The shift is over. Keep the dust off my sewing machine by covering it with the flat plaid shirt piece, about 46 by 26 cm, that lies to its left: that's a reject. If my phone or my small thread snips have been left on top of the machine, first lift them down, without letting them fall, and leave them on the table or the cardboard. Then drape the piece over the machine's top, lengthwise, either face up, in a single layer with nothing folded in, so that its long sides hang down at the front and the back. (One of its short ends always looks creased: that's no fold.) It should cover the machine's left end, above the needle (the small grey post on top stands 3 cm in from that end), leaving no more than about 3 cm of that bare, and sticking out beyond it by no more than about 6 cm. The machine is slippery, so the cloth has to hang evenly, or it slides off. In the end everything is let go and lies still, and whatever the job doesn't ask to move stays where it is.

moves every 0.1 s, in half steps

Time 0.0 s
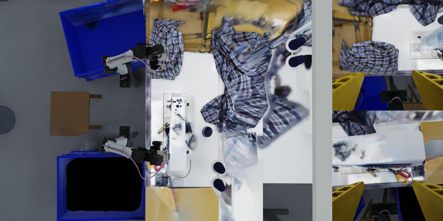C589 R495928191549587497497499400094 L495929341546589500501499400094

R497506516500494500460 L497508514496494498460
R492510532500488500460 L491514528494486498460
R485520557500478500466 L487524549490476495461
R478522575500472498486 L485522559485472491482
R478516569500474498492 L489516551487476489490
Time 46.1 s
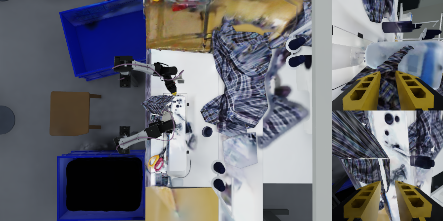C589 R509934236540591512591463482027 L518967287540537416513407465029

L493504472502506494500
L493504472502506494500
R502506502 L493504472500506494500
R504510502 L493504472500506494500
R506512502 L493504472502506494500
R508518504 L493504472502506494500
R508522504 L493504472500506494500
R508520504 L493504472500506494500
R510518505 L493504472500506494500
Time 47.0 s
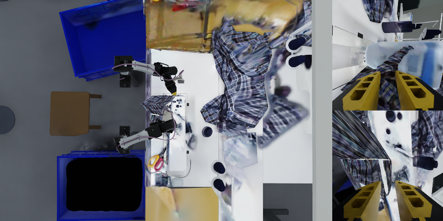C589 R510937236539592512591464482027 L518967287540537416513407465029

R510516505 L493504472502506494500
R508516506 L493504472502506494500
R508516504 L493504472500506494500
R510512501 L493504472500506494500
R510512501 L493504472502506494500
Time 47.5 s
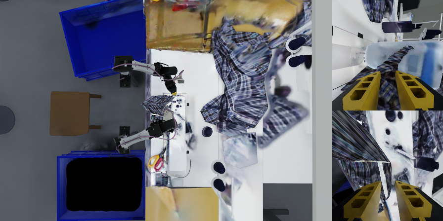C589 R511939237539591512591463482027 L518967287540537416513407465029

R510514501 L493504472502506494500
R510516499 L493504472500506494500
R510516499 L493504472500506494500
R508514500 L493504472502506494500
R508510498 L493504472502506494500
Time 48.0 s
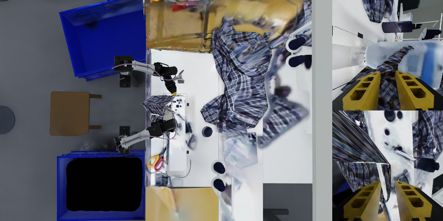C589 R512940237539591512591463482027 L518967287540537416513407465029

R506510498500500500472 L493504472500506494500
R506510498500500500472 L493504472500506494500
R506510498500500500489 L493504472500506494500
R508506496500502498495 L493504472500506494500
R508502498500502498495 L493504472500506496500
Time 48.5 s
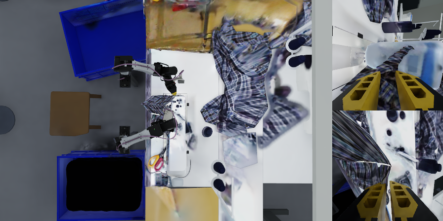C589 R511941238538591513592464483006 L518967287540537417513407465029

R506502498500502498495 L493504472502506496500
R506500498 L493504472500506496500
R506500498 L493504472500506496500
R500500500500500500495 L493504472500506496500
L493504472500506496500
L493504472500506494500
L493504472500506496500
R501496488500498500495 L493504472502506496500
R505492476500494500495 L493504472500506496500
R506488464500492500495 L493504472500506496500
R509482451498490498495 L493504472500506496500
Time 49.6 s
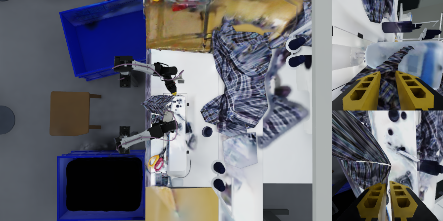C589 R511941237536592518593467485005 L518967287540537417513407465029

R513480439496488496496 L493504472500506496500
R517478435492488494496 L493504472500506496500
R517480445490492493496 L493504472500506496500
R519480445489494491496 L493504472500506496500
R521484445487496491496 L493504472500506496500
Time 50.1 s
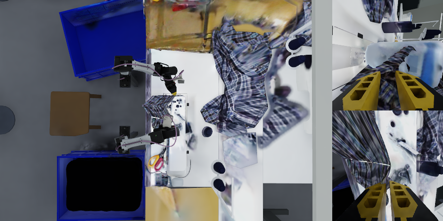C589 R511940232533592523595468492005 L518967287541537417513407465029

R521486441487498491496 L493504472500506496500
R523486441485500491496 L493504472500506496500
R525488439483502491496 L493504472502506496500
R527488436483504491496 L493504472502506496500
R527490434483506491496 L493504472500506496500
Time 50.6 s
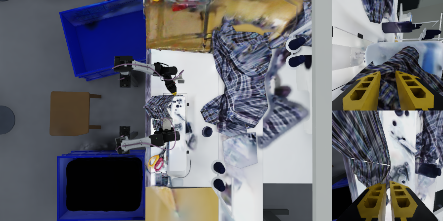C589 R511938229531591529595468498005 L518966287541537417513407465029

R527492434481506491496 L493504472500506496500
R527492438481508491496 L491504472500506496500
R527494440479510491496 L490504470502506496500
R527494442479512489496 L490506470502506496500
R527494444479512489496 L490506470500506496500
